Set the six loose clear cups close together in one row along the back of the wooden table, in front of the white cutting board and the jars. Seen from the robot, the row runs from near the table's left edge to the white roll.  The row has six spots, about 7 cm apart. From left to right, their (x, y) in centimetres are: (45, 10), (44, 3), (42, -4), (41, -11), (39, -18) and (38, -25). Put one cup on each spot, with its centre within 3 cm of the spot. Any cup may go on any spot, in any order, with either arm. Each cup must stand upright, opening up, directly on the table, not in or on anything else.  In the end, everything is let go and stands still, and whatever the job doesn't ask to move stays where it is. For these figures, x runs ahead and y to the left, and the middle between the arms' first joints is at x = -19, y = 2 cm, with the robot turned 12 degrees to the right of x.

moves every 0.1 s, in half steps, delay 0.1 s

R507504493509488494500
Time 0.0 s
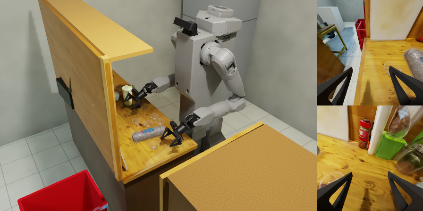C535 R438798683424537447436474572089e564786780 L508801584423539450445500584089e637786677

R516512484518476491500
R514510483524470490500
R511508483526468491500
R511508483524468492500
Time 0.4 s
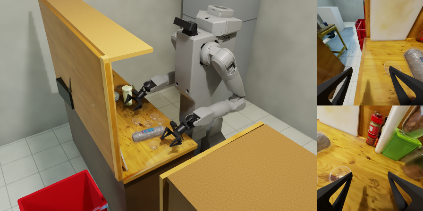C535 R442800679437549440423473558089e555785786 L508801584423539450445500584090e637786677

R513508485523470491500
R512512486524470490500
R513512485526470491500
R507510486524470492500
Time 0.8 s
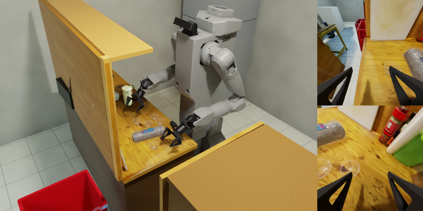C535 R447802674458565436409473532089e534782794 L508801584423539450445500584090e637786677

R506510487524470492500
R505512489526470491500
R503510488524470492500
R499508487524470492500e397472495
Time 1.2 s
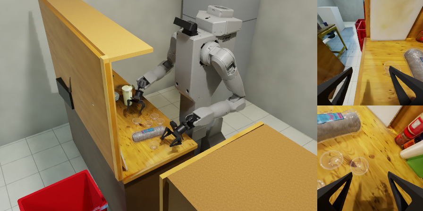C535 R451805670476576439403478510089e516778797 L508801584423539450445500584089e637786677

R501508488524470492500e400472488
R499506487523472494500
R502508487523472491500
R489502495516484498500
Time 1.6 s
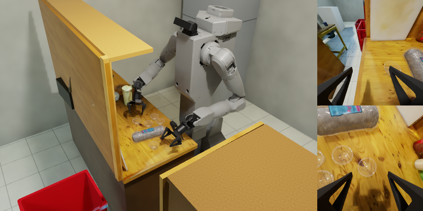C535 R456807667496585448402486485089e497773795 L508801584423539450445500584089e637786677

R487502494516484498500
R499508494515482496500
R500508493516482494500
R488500497509492501500e477496480
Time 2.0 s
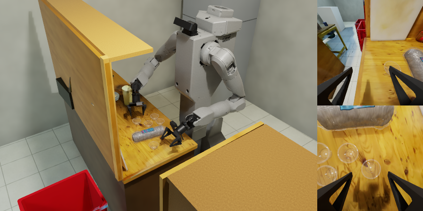C535 R458809665508591459405495469089e485769791 L508801584423539450445500584089e637786677

R486498495507492500500e483500482
R505510496511488495500
R517514490513484492500
R496502488508488498500
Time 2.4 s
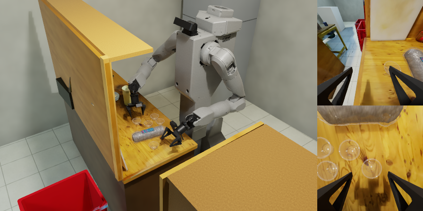C535 R458810665513593466407499463089e480768788 L508801584423539450445500584089e637786677

R488498492503494502500
R491500499
R501506503
R502508504e508508498
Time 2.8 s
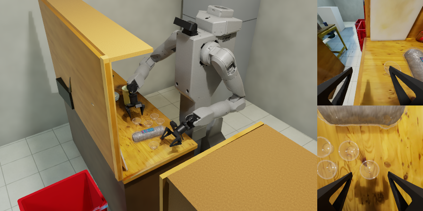C535 R456809663514594468409499459089e477766785 L508801584423539450445500584089e637786677

R502506504
R504506501
R503506502
R501506503
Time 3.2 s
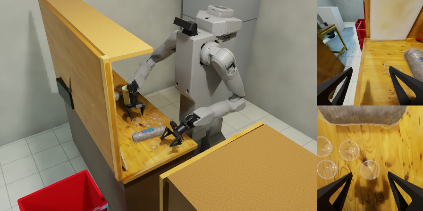C535 R457809663514594468409500459089e477767785 L508801584423539450445500584089e637786677

R501506503
R502504501
R501504503
R501504503
R501506503
R501506503
R501504503
R502504501
R501506503
R501506503
R501504503
R501504503
R501506503
R501506503
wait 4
R498520499
R499538497
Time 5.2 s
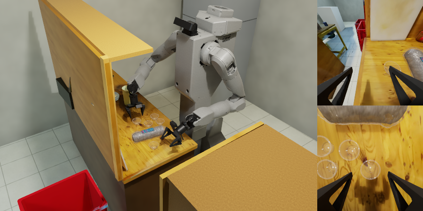C535 R456810663514594468409499459089e478768785 L508801584423539450445500584089e637786677

R499550497
R507552497
R504538498e527524489
R503528499e526522491
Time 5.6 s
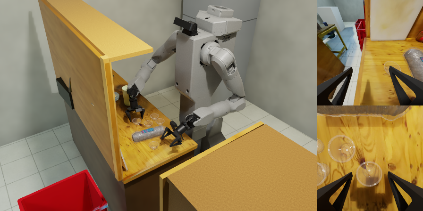C535 R456820663513594469409499459089e481770784 L508801584423539450445500584089e637786677

R507514497499500497468
R506504499501500498468
R501498498500500500481
R498496499
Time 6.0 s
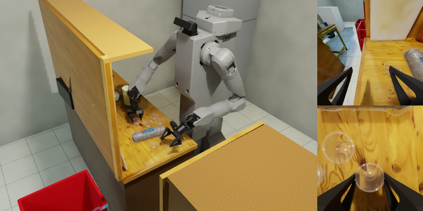C535 R457822663514594469409500459062e484772783 L508801584423539450445500584089e637786677

R498498499500500500495
R498498499500500500495
R498494499500500500505
R498490499
R500476500
R500462500
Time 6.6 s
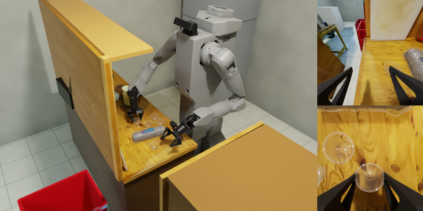C535 R457821663515594469409500459062e483772783 L508801584423539450445500584089e637786677

R499454497e499500497
R493458500e501502496
R494476498
R509494497
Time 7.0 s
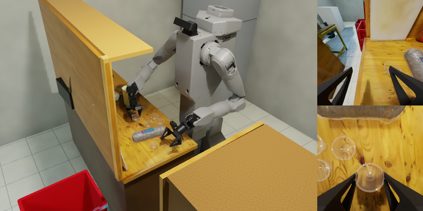C535 R455813663513594469409499459062e482772783 L508801584423539450445500584089e637786677

R507500497
R506500499
R504498501
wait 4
R497500483500494500500
R490502469500488500500
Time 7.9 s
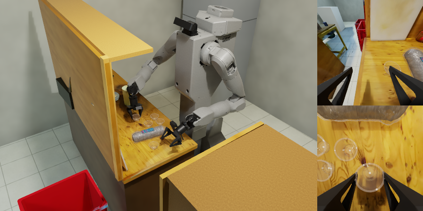C535 R457813663515594469409500458062e481772780 L508801584423539450445500584089e637786677

R476498443498480499500
R466492426497476501500
R468490437498482503500e474506432
R472490438498480503500e475504430
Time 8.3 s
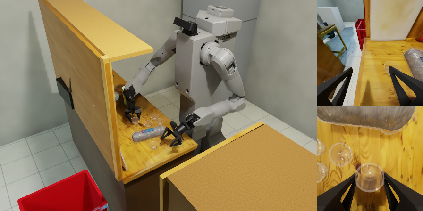C535 R453814654519594472416501446062e477772772 L508801584423539450445500584089e637786677

R477498434497476501500
R473500426500474500500
R466490422499474502500
R464488420496474502500
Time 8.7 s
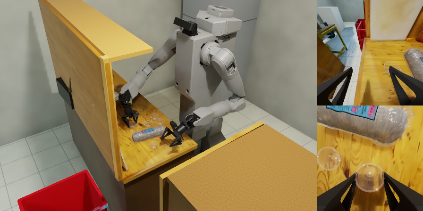C535 R449814641525594476428502431062e471771756 L508801584423539450445500584089e637786677

R468492423496476502500e458472419
R472496423499474502500e457466418
R467492424499472502500
R462484424497476501500
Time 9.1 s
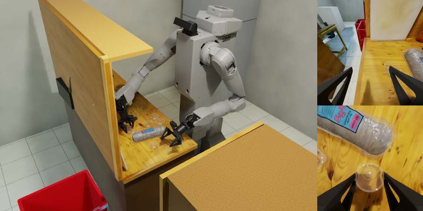C535 R445816629528594480440501420062e465768743 L508801584423539450445500584089e637786677

R472492430497478501500
R484504441499480502500
R489510452500484500500e483470443
R492504468500490500500e482472466
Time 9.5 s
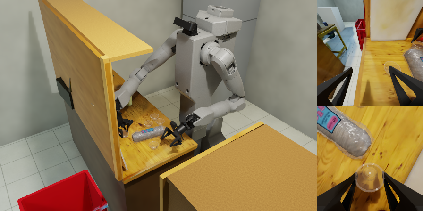C535 R440816617531594484452500412062e462763728 L508801584423539450445500584089e637786677

R485504480
R484506484496498502500
R493520493
R499522494
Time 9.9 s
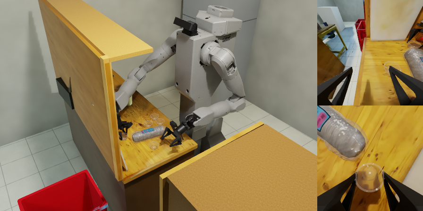C535 R438817614531594484455499411062e460760723 L508801584423539450445500584089e637786677

R503516492500498500500e495490489
R503514492e491488492
R495510497
R488504497
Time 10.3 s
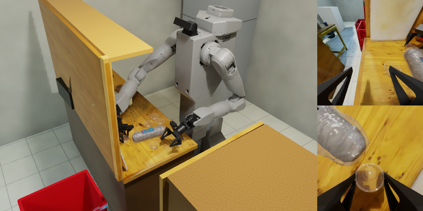C535 R439822613531594485456500410062e460760722 L508801584423539450445500584089e637786677

R496506499
R498506499
R497502498500500500521
R496502499500500500521
